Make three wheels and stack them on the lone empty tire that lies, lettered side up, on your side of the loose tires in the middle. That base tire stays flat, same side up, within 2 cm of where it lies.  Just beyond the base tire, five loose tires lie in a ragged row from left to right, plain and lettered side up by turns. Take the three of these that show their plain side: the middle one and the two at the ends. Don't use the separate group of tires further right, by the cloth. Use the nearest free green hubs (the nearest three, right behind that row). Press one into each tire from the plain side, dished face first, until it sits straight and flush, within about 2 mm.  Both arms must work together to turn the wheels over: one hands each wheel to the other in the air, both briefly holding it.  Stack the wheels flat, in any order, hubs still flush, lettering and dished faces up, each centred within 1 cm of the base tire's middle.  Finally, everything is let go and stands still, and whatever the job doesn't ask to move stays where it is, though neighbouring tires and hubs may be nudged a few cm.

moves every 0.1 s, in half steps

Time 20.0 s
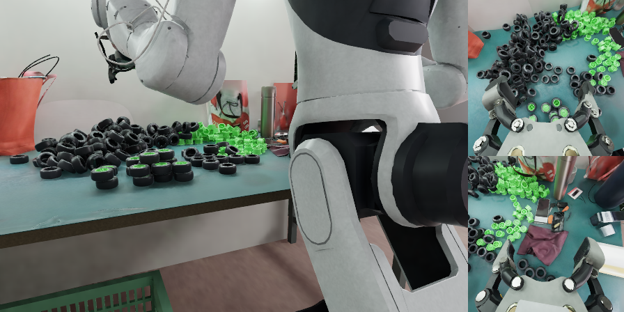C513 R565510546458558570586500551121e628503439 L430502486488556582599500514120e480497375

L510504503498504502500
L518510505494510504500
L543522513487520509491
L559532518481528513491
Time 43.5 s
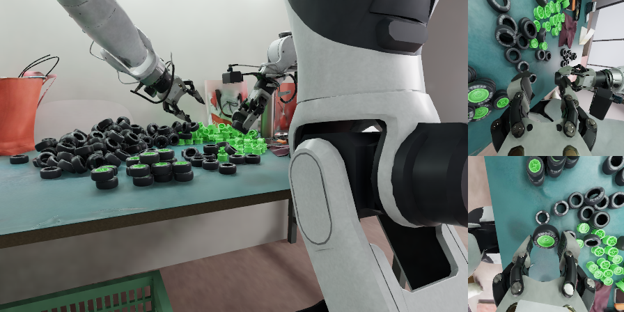C513 R504536472454587481466502594052e611477494 L471524476553566553566429523052e432447372

R460522465520500445490 L413496490492484555495
R460524469522500444490 L411496490490484555500
R464536472523502448490 L413496492489486553495
R466544472521500451490e346456442 L413494492491484553500
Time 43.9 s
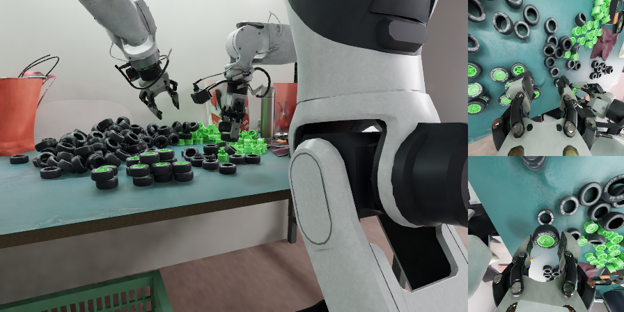C513 R497543465490599495467501594051e581475488 L451524474515585551585462537046e431441369

R481552483514500467490e399464459 L419496491491486551495
R490550501509500487490 L427498491491488547500
R502540506 L443500494492490537500
R502526500 L460502495494492528500
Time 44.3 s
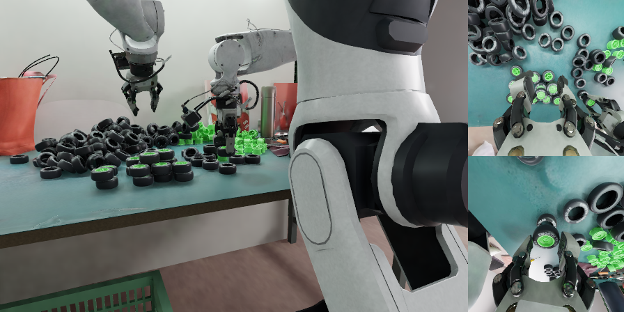C513 R495552464500600500467500595051e569471483 L435524472483587546588493547042e431441370

R500510498e490480507 L476502498495494518500
R500504498e489474511 L490502499497498510500
R499498508
hold
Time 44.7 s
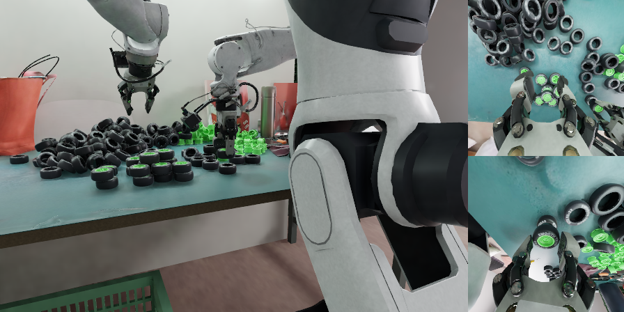C513 R495553464501600500467500594051e568468484 L432524472475586544587500548042e431442371

L504502500
L504502500
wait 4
R502504500
R502506500
R504512500
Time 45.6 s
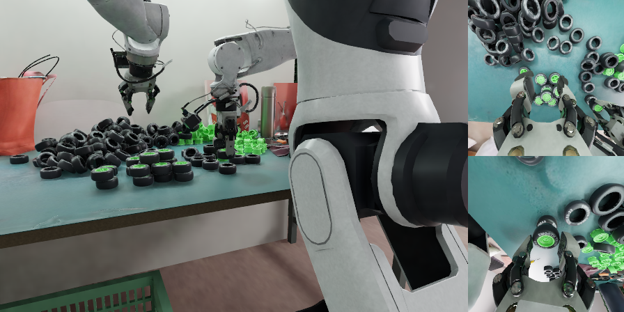C513 R495553464500600500467500595051e568468484 L433524472476587544588500548042e431442371

R504516500
R504516500e494488504
R504516502e492486505
R500514506
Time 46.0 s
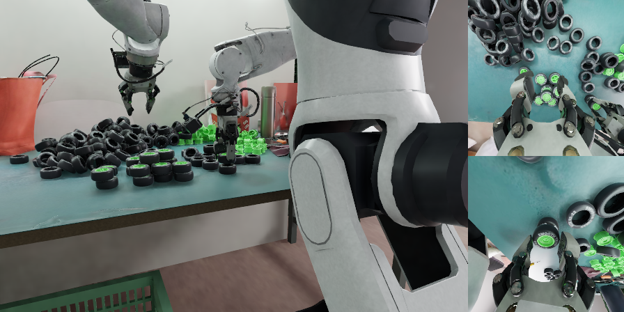C513 R496556464500600500468500595051e567467484 L433524472476587544588500548042e431442371

R500514504
R500510498
R502506498
hold
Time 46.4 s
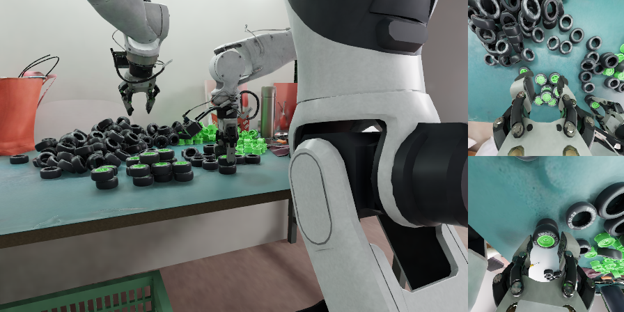C513 R496558464501600500468500595051e567468483 L433524472476587544588500548042e431442371

R500502498500500500514
R500502498500500500512
R500502500500500500510
hold
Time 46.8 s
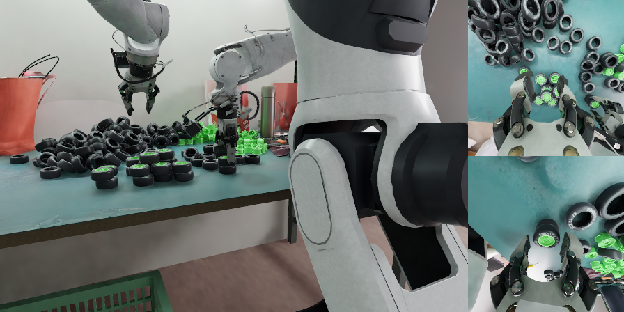C513 R496558464501600500468500595062e567468483 L433524472476587544588500548042e431442372

hold
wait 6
R500488500 L510504503
R500476500 L523508509
R506446506496500506500 L551518517
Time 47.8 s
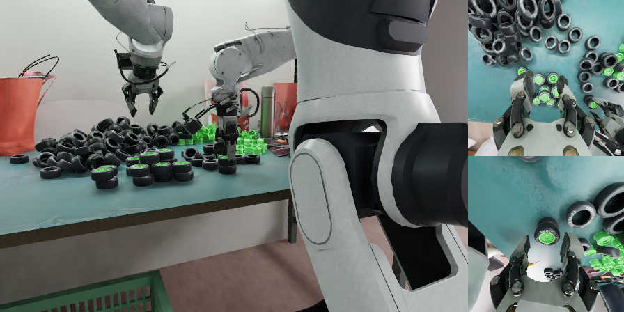C513 R496555464500600500467500594063e570467485 L436525473475586544587501549042e431445374

R515422511495500512500 L572526525
R540428533488498535500 L598536532
R561444544479498553500e679482598 L607540535
R584460559478500556494e713490574 L615542537
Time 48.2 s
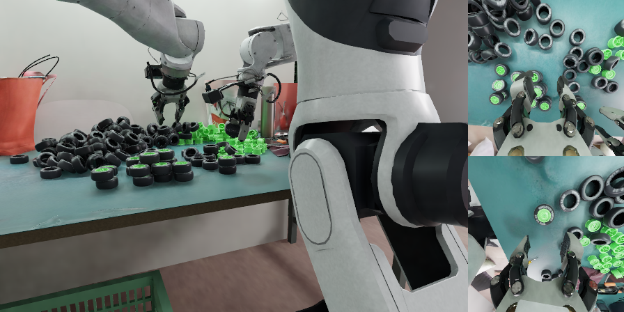C513 R504543470472595489466501594062e594463499 L454532480475586544588501547042e436459383

R582460553478498556494 L613542537e607676513
R581462549476498556492 L616552530500494494500e629670514
R582464551476500556495 L628560528497492492500e634644525
R584466555478502556495 L630558527497494492500e626608534
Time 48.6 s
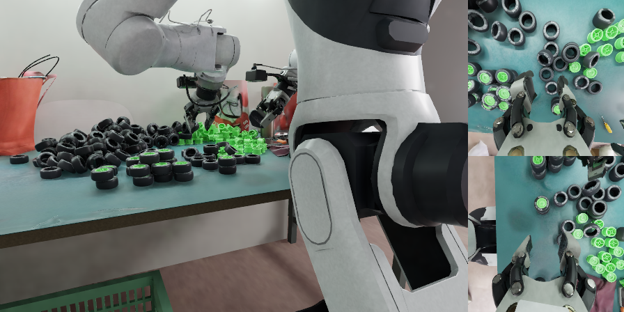C513 R519534479436572472462501592053e632461500 L476539487474586545588501548042e456485388

R584468555477502554500 L620552530498498494500
R584468555475502554495 L594556532
R582470561475502554500e569508451 L578560533e596542528
R580476559479502549495e542518461 L534556530e585534510
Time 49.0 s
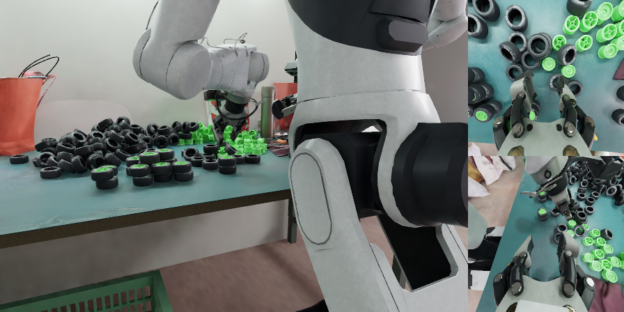C513 R534525489414534461459501591048e650460491 L493549495476586545588500547042e474495395

R574478555479502547500 L509558519
R561482544483502539500 L489542511
R547488539486502531500 L492528505e540512493
R528492522491500521500 L496514502e545512487
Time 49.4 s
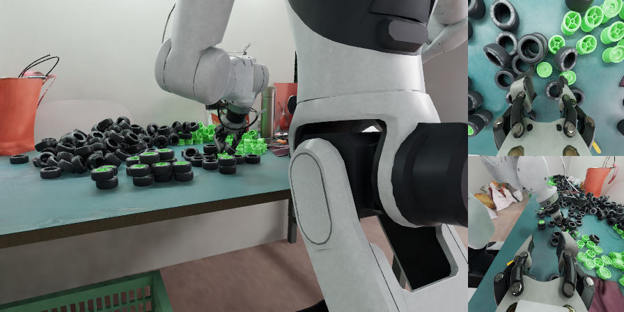C513 R546521497409505459459501591046e651464489 L493556498476586545588500548042e482498395

R517498515495500512500 L500510494
R507498508498500506500 L498506494
L498504496
L498504496
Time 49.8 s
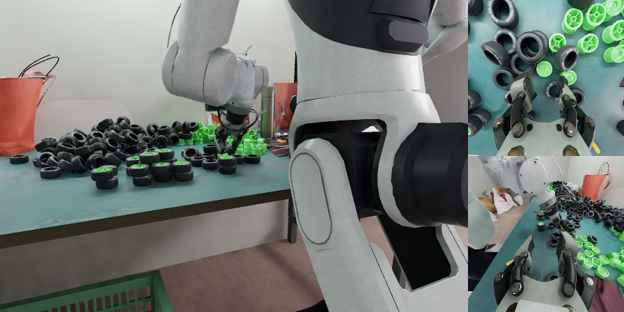C513 R547521498409501459459500591046e650465489 L493556498476586544588500548042e485499394

L498504496
hold
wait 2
L498506502
L496508504
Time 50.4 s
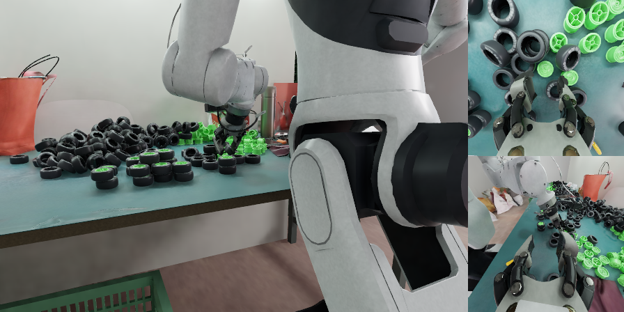C513 R547521498409501459459500591046e650465489 L493557497476586544588500548042e486499394

L496516506
L497518510e538506499
L497516508e542508499
L500516504
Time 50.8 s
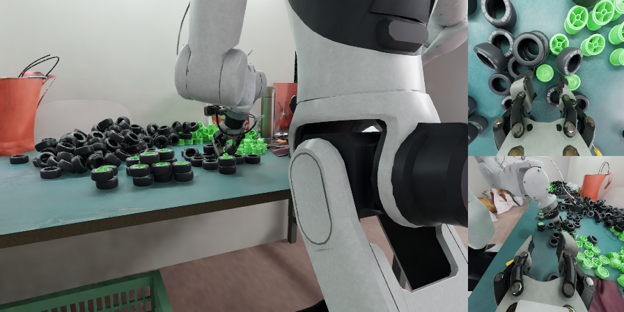C513 R547521498409501459459500591046e650465489 L492561499476586544588500548042e490500394

L496514504
L498512506
L499510508e520502505
L497508510e522502507
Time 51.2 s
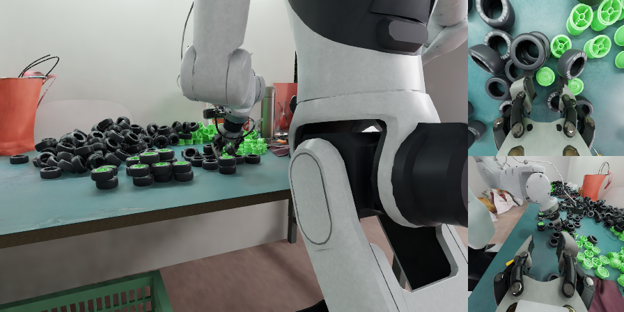C513 R547521498409501459459500591046e650465489 L491563500476586544588500548042e493500395

L498508504
hold
hold
L502500500500500500476
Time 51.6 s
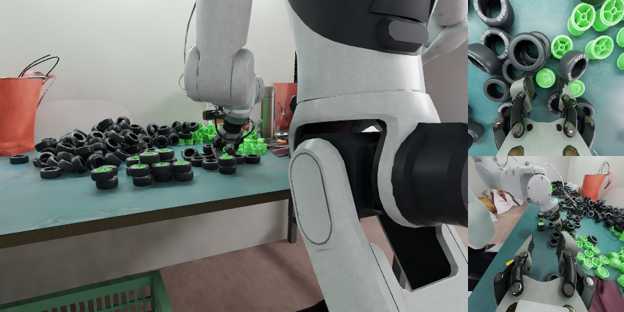C513 R547521498409501459459500591046e650465489 L491564500476586544588500548038e494500395

L502500500500500500476
L502500500500500500485
L502500500500500500488
L500500500500500500488
L500500500500500500488
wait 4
L504490496
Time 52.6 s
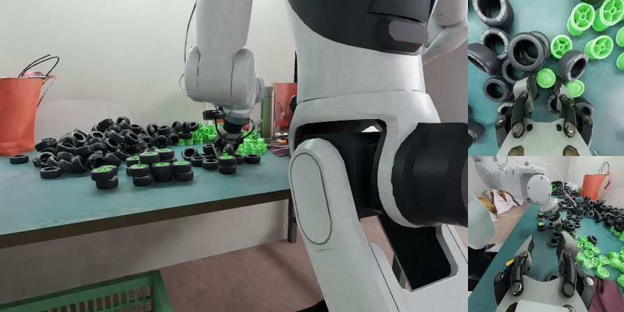C513 R547521498409501459459500591046e650465489 L491564500476587544587500548031e494500395

L505480492
L511456479
L516438469
L528424466509502485490e513502447
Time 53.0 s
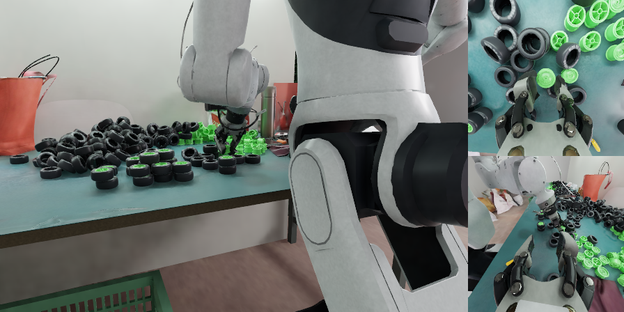C513 R547521498409501459459500591046e650465489 L494554496477587545588498548031e493500390

L536418466516502469490e521502428
L532436468521500455490
L525452478527500450490
L515462481527500450490
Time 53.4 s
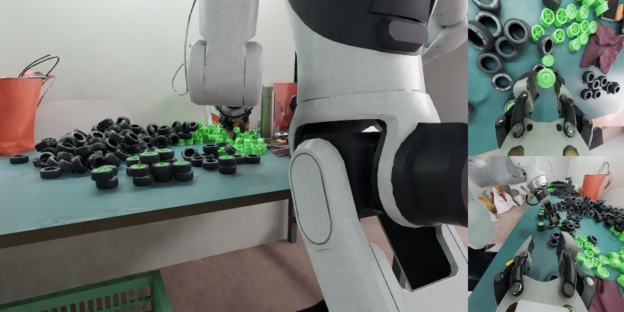C513 R547521498409501459459500591046e650465489 L502542491507581559582462543031e497500376

Re497492508 L517466481525500448490
Re497490508 L515466481525500448490
L515466483525500450490
R494498494 L515468483525498450490
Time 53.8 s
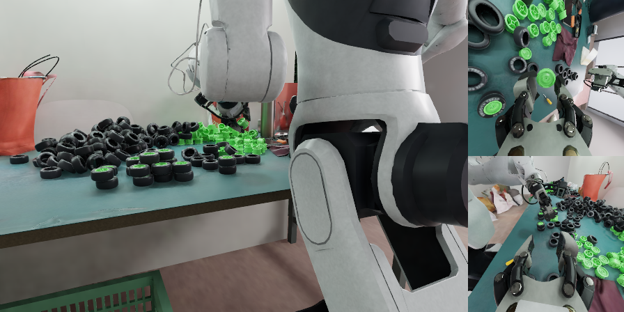C513 R547521498409501459459500591046e649464490 L508533489536559572561427530031e503498366

R485498491 L517470483525500448490
R467500484 L519472483525500448490
R452500477 L517472485525500448490
R434498466 L519474485521502451490
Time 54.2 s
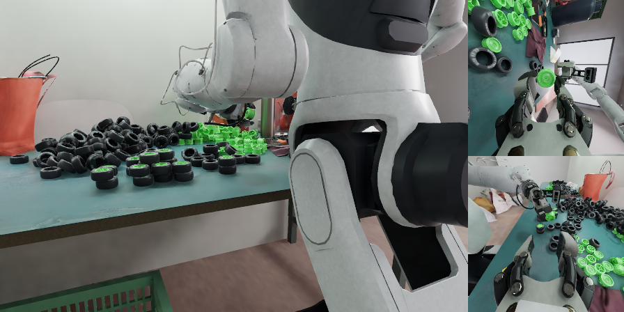C513 R540521495409501460460500592046e647466490 L513525486554527580528405513031e508496363

R423498463 L517478485519502455490
R430496465 L515480489518500463490
R442498470 L511486491514500471490
R461500481 L508490493509500481490
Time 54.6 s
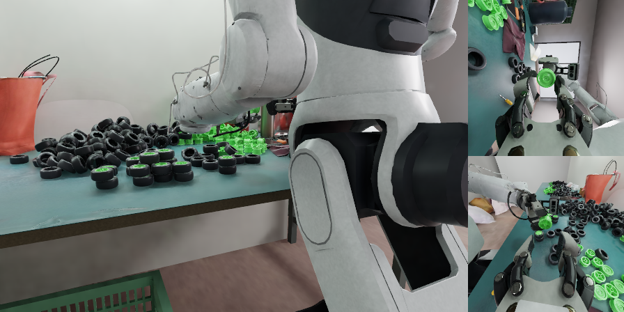C513 R527521489409501459459500591046e642470491 L516521484558503581504400501031e511496364

R475498486 L504496496505500490490
R489500493 L502496498504500494490
R498500496
hold
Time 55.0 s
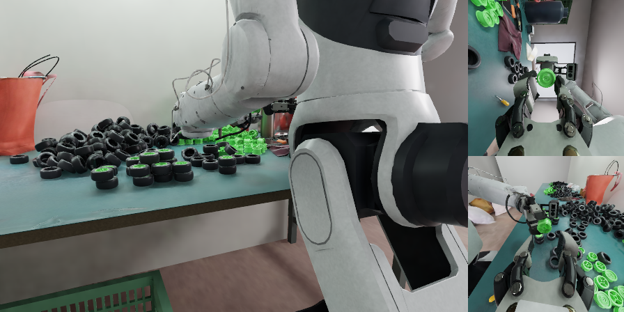C513 R524521488409501459459500591046e640471492 L516521483558500581500400500031e512496364

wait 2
R496502496
R491504493
R483506485
R479508481
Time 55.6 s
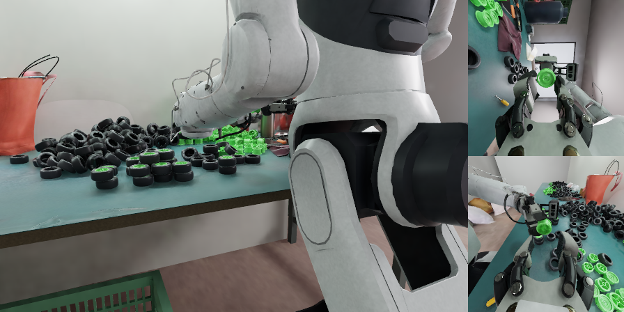C513 R522521487409501460460500591046e639471492 L516521483558499581500400500031e512496364

R481506481
R485504485
R487504489
R487502491
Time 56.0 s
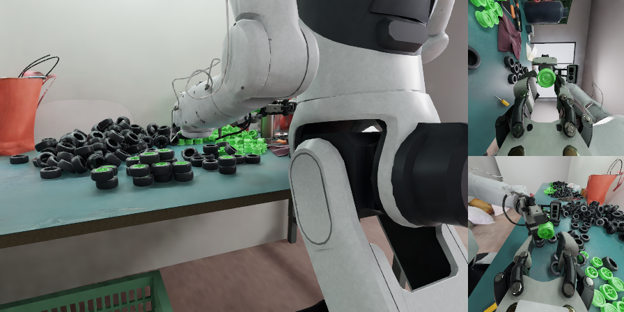C513 R519522484409501459459500591046e637473492 L516521483558499581500400499031e512496364

R487502493
R486502493
R486502493
R492502497
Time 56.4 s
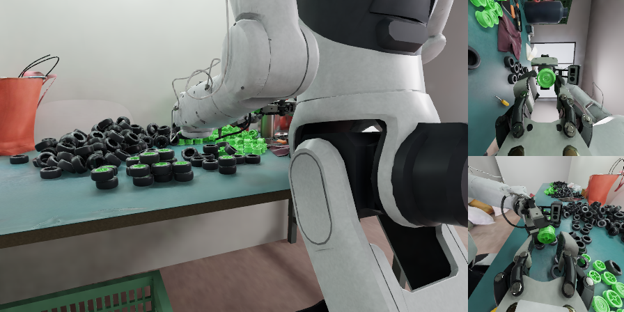C513 R516522483409501459459500591046e636473492 L516521483558499581500400499031e512496364

hold
hold
R500502502500500500472
R500502500500500500472
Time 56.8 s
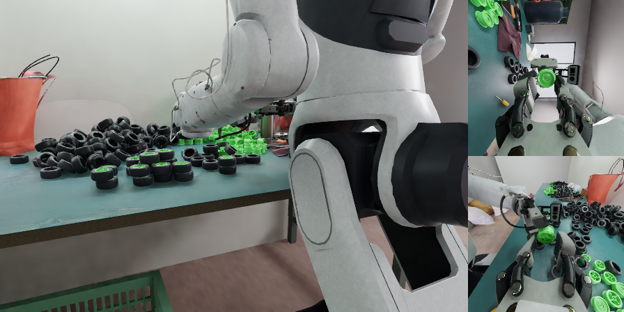C513 R516522483409501459459500591033e635473492 L516521483558499581500400499031e512496364

R500500498500500500482
R500500498500500500488
R500500498500500500488
R500500500500500500488
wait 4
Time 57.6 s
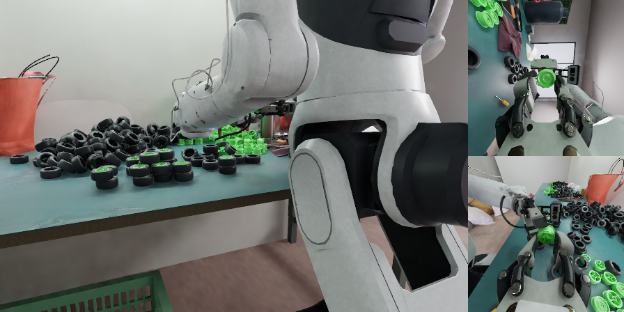C513 R516522483409501459459500591031e635473492 L516521483558499581500400499031e512496364

L500500500500500500514
L500500500500500500513
L500500500500500500510
hold
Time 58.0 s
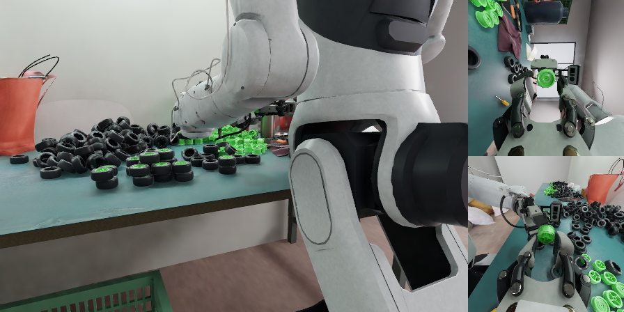C513 R516522483409501459459500591031e635473492 L516521483558499581500400499043e512496364

hold
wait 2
R506502504500502494490 L495500492
R510504505499504490490 L489500485
R511510511500510476490 L470502466498502502500
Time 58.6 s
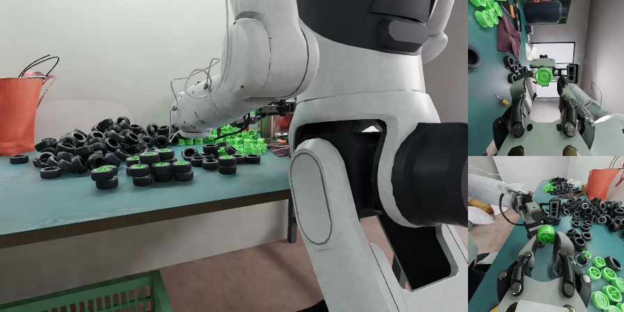C513 R517523484408507462462503592031e638472492 L515520481559499581499400499043e511496363

R507514514502514466490 L455502451496502504500
R505512514501516456490 L425502453491508509506
R501514514503520450490 L407500458485512513506
R497510512503520448490 L392492471483514519510
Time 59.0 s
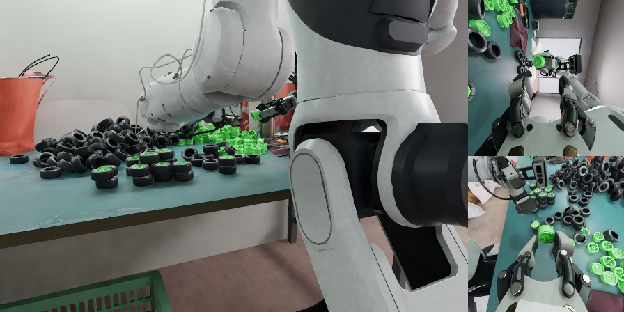C513 R518529487412539474478513597030e642466493 L500520472564509576505400507049e499495359

R495510510503518448490 L392490475483516519507e371486490
R493510511503518448490 L396488479485516517509e365474493
R489510509503518448490e457504519 L406498478483516517506
R486510507503518450490e439510522 L427498483487512513506
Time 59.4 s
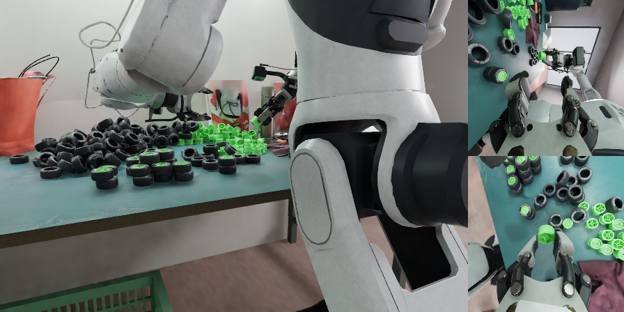C513 R518534490432573487499517599030e636464497 L482518468570523567517403516059e478491359

R484510507503520450490 L437496488491508511500e422466499
R486514507503520448490 L457498491494506506500e431464493
R487514511503518448490 L473504492494504506500
R489522511503518448490 L490504497
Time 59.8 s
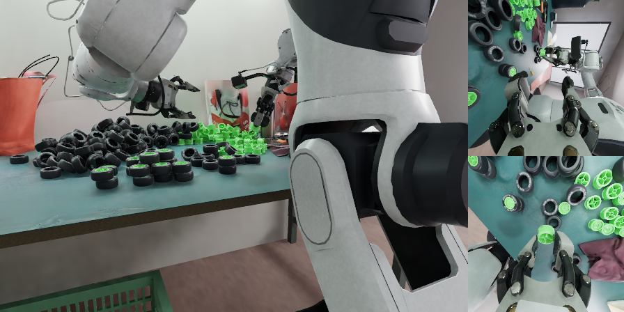C513 R518538491464593496520512597030e617464502 L474517466572529564522404519061e467486359

R489524513503520448490 L496502500e469476490
R491532511503520450490 Le465472488
R491538513503518452490 L500508494
R493546509502510470490 L500506496
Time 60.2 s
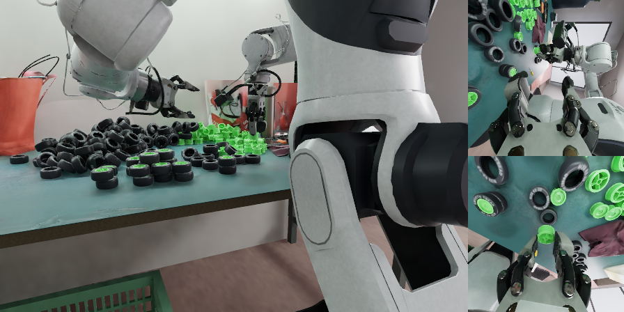C513 R516545493498600500534501594030e594462501 L474517466572529563522404519061e463482357

R494548506501504490490 L498504498
R502538502 Le478480493
R502526500e490496499 Le473476492
R498512500e492490503 L502504496
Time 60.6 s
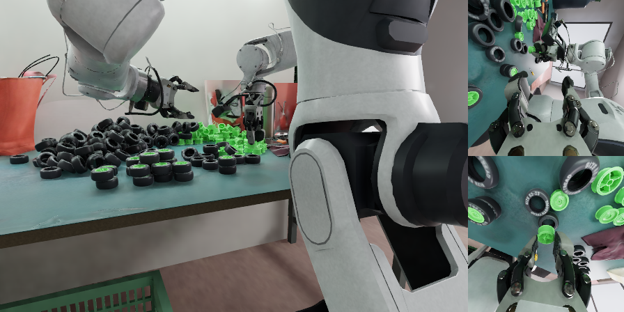C513 R516551493500600499536501593030e590464500 L474518466572529563522404519061e460480357

R500502506
R498500504
hold
hold
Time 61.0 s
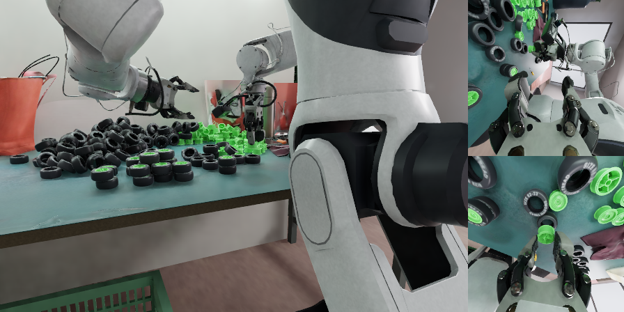C513 R516551493500600500536500593030e590463500 L474518466572529563522404520061e460480357

hold
hold
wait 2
R500502500
R500504500
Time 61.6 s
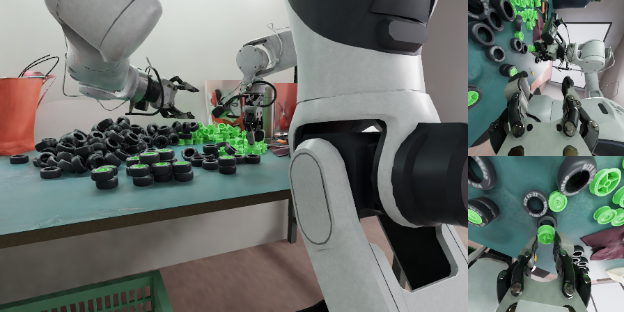C513 R516551494500600500536500593030e590463500 L474518466572529563522404519061e460480356

R502510500
R502514500
R502512500e492494501
R500512500e492492501
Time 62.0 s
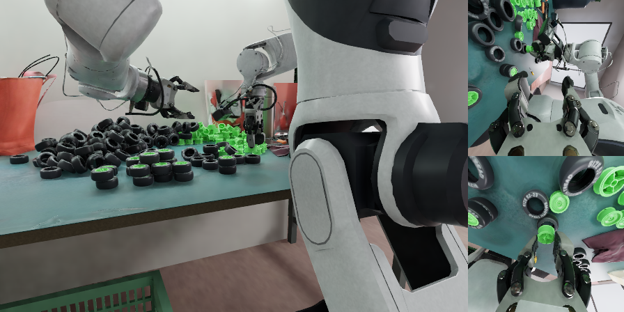C513 R516554493500600499536500593030e589463499 L474518466572529563522404519061e460480356

R500512504
R500512502
R502514500
R502514500
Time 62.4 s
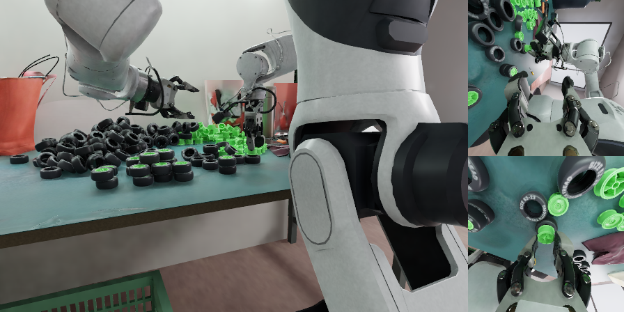C513 R516556494500600500536500593030e588463499 L474518466572529563522404519061e460480356

R502514500
R500514498
R500514498
R500512500
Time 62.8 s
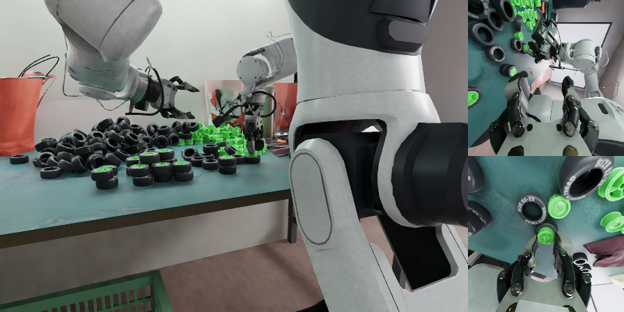C513 R516559494500600500536500593030e588465498 L474518466572529563522404519061e460480356

R500506500
hold
R500500500500500500514
R500500500500500500509
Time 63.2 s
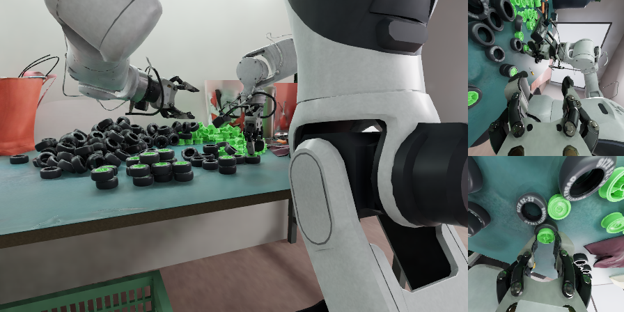C513 R516559494500600500536500593036e588465498 L474518466572529563522404519061e460480356

R500494500500500500506
R500488500
R502488500
R502488502
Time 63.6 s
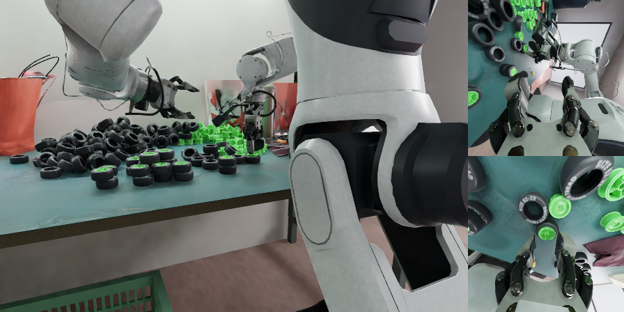C513 R516558493500600500535500594039e588464499 L474518466572529563522404519061e460480356

R502486502e499484508
R500484502e499482508
R500490506502500500477
R500496502500500500477
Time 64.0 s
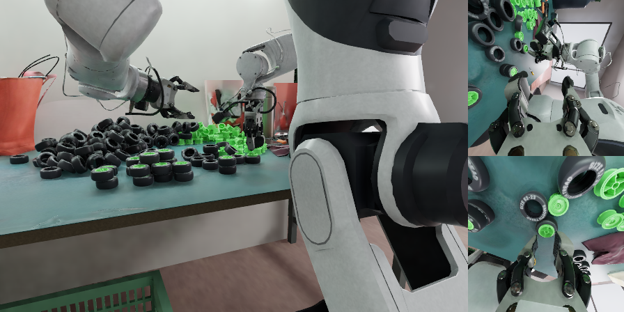C513 R516556494500600500536500593025e588462499 L474518466572529563522404519061e460480356

R502504500500500500485
R502510500
R502510500
R502512500
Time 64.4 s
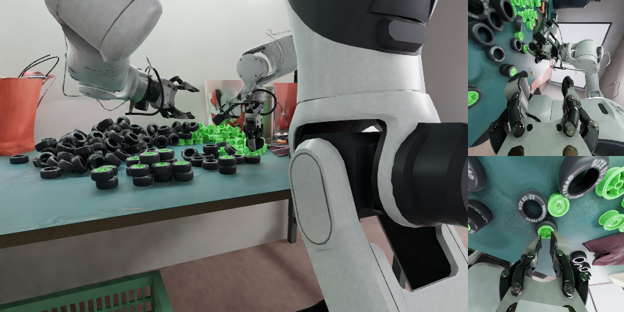C513 R516557494500600500536500593016e588463499 L474518466572529563522404519061e460480356

R500512500
R502512500
R500510500
R500512500
